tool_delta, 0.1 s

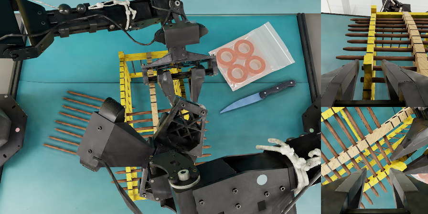R 6 438 89, -11 86 50, 38 -42 82, 25. L 48 506 152, 14 31 -94, -99 1 -14, 25. Camera 694, -1 96 29, 100 1 0

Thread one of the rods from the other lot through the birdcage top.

R534490479481523534503 L520502472498498500502
